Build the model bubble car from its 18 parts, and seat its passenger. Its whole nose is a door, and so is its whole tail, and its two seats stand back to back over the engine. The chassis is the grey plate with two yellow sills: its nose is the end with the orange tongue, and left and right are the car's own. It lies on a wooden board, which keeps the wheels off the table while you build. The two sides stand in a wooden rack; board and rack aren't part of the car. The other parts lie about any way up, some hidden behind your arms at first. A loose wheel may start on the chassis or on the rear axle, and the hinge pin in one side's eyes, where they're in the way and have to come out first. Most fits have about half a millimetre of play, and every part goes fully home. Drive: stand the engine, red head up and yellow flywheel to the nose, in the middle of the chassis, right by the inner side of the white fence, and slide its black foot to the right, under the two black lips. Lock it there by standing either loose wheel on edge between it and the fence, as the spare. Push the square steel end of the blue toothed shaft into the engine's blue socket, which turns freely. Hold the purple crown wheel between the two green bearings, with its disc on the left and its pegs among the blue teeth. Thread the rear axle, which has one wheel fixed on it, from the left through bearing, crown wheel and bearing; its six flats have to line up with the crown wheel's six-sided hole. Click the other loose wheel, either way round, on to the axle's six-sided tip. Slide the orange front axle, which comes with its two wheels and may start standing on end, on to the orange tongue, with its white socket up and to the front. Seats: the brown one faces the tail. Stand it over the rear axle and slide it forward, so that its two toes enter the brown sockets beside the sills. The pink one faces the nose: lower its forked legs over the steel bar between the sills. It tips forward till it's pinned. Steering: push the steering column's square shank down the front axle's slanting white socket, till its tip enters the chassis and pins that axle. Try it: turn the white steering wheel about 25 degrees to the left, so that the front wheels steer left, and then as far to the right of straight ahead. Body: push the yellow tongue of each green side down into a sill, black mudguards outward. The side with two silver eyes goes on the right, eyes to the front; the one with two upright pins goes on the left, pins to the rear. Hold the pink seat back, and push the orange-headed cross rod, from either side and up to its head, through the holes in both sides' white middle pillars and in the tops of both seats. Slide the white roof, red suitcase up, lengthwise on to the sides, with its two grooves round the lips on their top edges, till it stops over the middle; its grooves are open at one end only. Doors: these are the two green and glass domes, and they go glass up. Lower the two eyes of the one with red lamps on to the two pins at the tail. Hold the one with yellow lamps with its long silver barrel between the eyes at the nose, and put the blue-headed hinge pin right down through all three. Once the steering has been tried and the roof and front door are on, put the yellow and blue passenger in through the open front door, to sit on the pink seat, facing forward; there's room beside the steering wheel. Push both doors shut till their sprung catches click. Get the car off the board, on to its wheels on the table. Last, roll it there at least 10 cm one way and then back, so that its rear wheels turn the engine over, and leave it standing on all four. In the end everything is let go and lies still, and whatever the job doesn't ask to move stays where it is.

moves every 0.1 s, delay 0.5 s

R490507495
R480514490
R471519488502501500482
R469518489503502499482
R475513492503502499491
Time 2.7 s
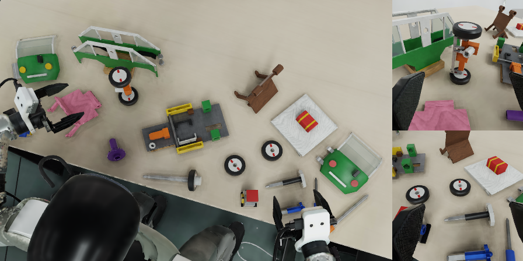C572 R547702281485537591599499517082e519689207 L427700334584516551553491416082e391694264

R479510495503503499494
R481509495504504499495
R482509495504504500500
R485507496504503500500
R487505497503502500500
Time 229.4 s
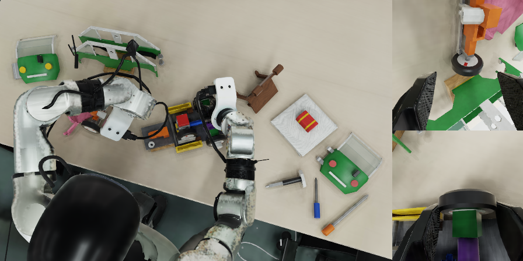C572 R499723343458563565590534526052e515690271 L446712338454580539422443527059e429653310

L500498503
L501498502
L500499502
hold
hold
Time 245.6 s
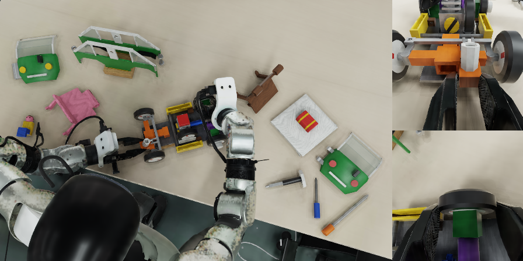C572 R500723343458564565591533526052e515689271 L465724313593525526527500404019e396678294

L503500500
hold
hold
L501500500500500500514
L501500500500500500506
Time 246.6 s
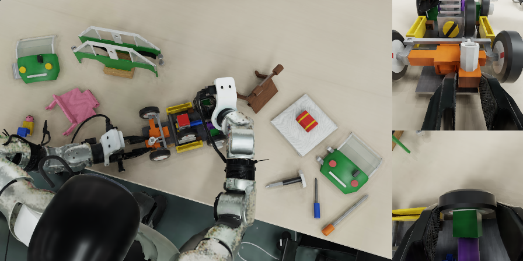C572 R500723343458564565591533526052e515689271 L468724313593525526527499404023e398678295

L494500500
L489500498
L487500497
L492499496500502500486
L496498498500502500486
L498499500500501500482
L499499499499501500482
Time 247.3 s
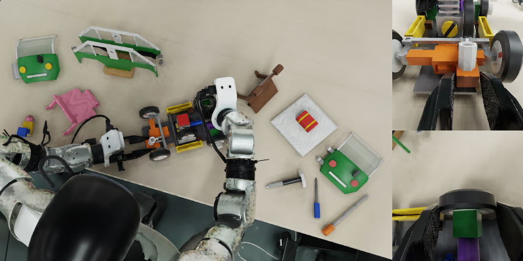C572 R500723343458564565591533526052e515689271 L466724314593525528529500404024e397678295

L499499499499501500482
hold
hold
L502499499
L504499500
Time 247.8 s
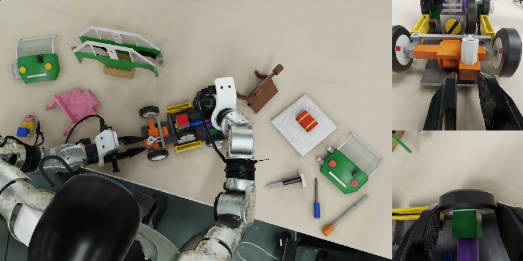C572 R499723343457563565590534526052e515690271 L464723313593525527528500404019e396677294

L506499500
L507500501
L508500501
L508499501
L505499500
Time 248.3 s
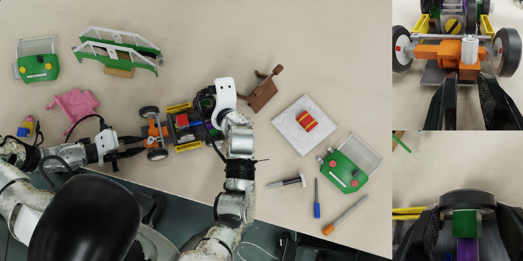C572 R499723343458563565590534526052e515690271 L464723314593525526527500404019e396677294

L504499500
L504499499
L504499499
L504499499
L504499499
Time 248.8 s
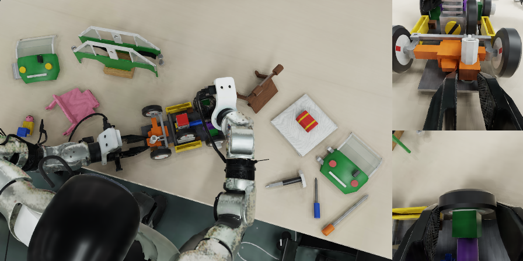C572 R500723343458564565591533526052e515689271 L466723314593526526527500404019e397677295

L503499499
L502499499
L502499499
hold
hold
hold
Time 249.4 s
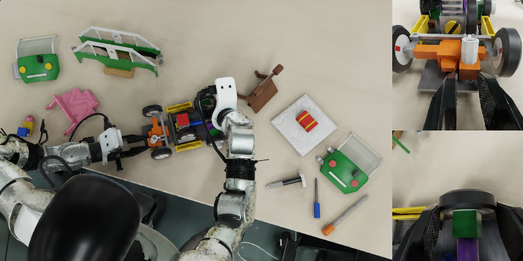C572 R500723343458564565591533526052e515689271 L466724314593526527528500404019e397677295

hold
R501500500
R502501500500501500490
R502501500500501500514
R502500500500501499509
R501500500500500499506
R504500501
R504500501
R504500501
R504500501
R503500501
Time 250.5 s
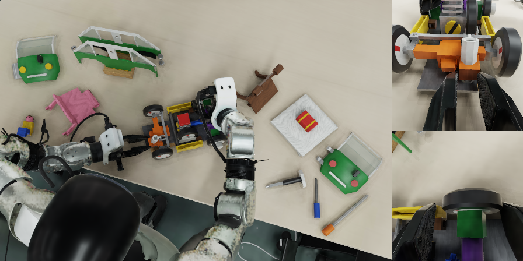C572 R499723343457563564590534526061e515690271 L467724314593526526528500404019e397678295

R503500501
R502500500
hold
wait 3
R505493493
R509487485
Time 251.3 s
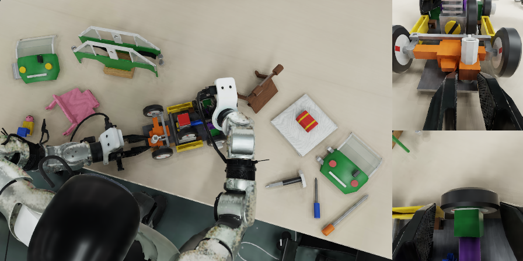C572 R500723343458564565591533526061e516690270 L467724314593526526527500404019e397678295

R511482481500499499500
R509479481501497498500
R510480484503492492500
R510483486505489487500
R509488489506487484500
R508490492506486483500
R510491494506486483500
R510491496506486483500
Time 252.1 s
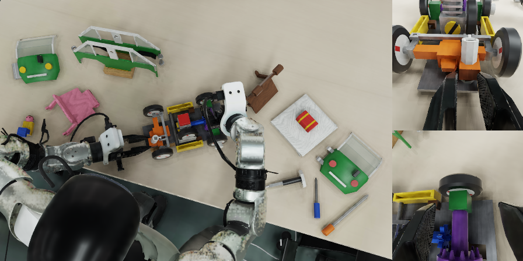C572 R506717337460565565592528528061e521689266 L467723314593526526527499404019e397678295

R510490498507487483500
R510491499507487482500
R510492500507487482500
R511492501507487482500
R511492501507487482500
